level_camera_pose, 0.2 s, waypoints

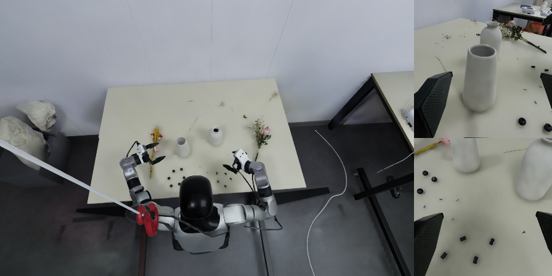R 110 1007 400, -73 46 50, 59 6 80, 82. L -243 987 441, 87 10 49, 49 -8 -87, 82. Camera 1160, 0 89 46, 100 0 0
R527752350427546550559506580082 L439747360587510549549492413082

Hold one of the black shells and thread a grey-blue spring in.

R526753349428547551560506579042 L438748359587510549549492413042
